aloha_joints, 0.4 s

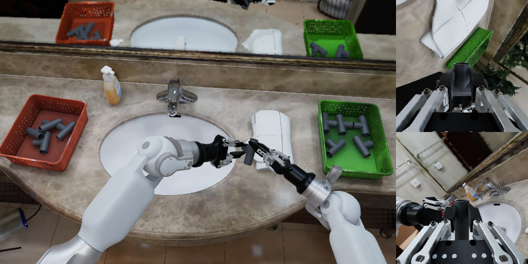R joints -43 58 7 67 67 -11 -53, 591 -129 169, 57 81 13, 66 -36 -66, 23. L joints 31 -73 4 -84 -145 10 -47, 591 -109 137, 45 -76 -47, 64 -10 76, 24. Camera 63 -14 1001, 55 5 -83, 8 -100 0
[0.534, -1.281, 0.068, -1.458, -2.527, 0.182, -0.827, 0.23, -0.757, 1.019, 0.127, 1.171, 1.162, -0.186, -0.926, 0.22]

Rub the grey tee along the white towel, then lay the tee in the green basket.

[0.539, -1.250, 0.064, -1.491, -2.528, 0.203, -0.836, 0.33, -0.759, 0.983, 0.135, 1.196, 1.118, -0.179, -0.831, 0.15]
